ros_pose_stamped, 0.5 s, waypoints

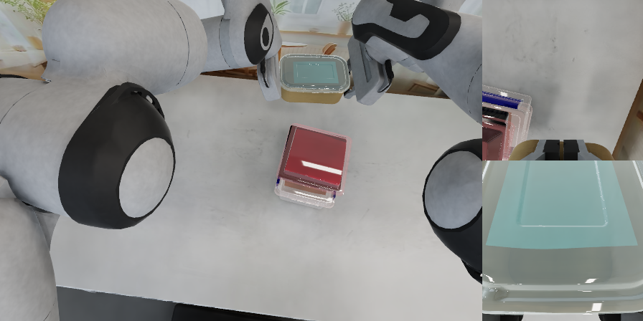R 724 -180 195, -3 37 -93, 99 11 1, 55. L 705 -4 192, 5 -36 -93, 99 15 -1, 3. Camera 137 2 768, 49 7 -87, 16 -99 1
right_pose: {position: {x: 0.7241, y: -0.1798, z: 0.1947}, orientation: {x: -0.656, y: -0.731, z: -0.129, w: 0.137}}
right_gripper: {position: 0.0546}
left_pose: {position: {x: 0.7050, y: -0.0037, z: 0.1919}, orientation: {x: 0.639, y: 0.747, z: -0.124, w: 0.139}}
left_gripper: {position: 0.0028}

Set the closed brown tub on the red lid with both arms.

right_pose: {position: {x: 0.6398, y: -0.1838, z: 0.1982}, orientation: {x: -0.688, y: -0.699, z: -0.134, w: 0.141}}
right_gripper: {position: 0.0547}
left_pose: {position: {x: 0.6370, y: -0.0225, z: 0.2061}, orientation: {x: 0.686, y: 0.700, z: -0.140, w: 0.142}}
left_gripper: {position: 0.0040}
